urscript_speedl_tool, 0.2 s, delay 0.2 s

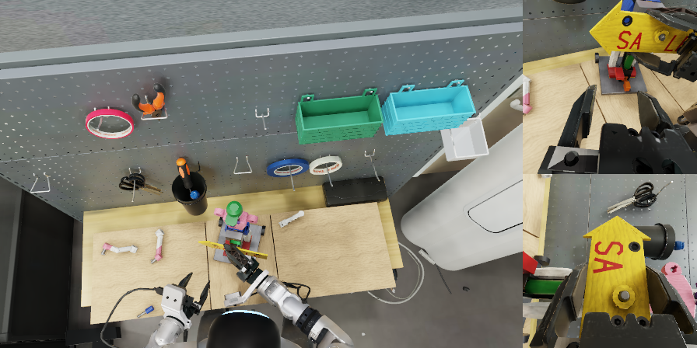R -81 1056 193, -74 0 67, 2 -100 2, 60. L -152 1064 116, 36 42 84, 92 0 -40, 46. Camera 1257, 1 93 36, 100 -1 0

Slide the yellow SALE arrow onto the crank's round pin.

speedl(in_tool([0.000, 0.000, 0.000, 0.00, 0.02, 0.00]), a=5) # right
rq_move(198) # right
speedl(in_tool([0.000, 0.000, 0.000, 0.00, 0.00, 0.00]), a=5) # left
rq_move(112) # left
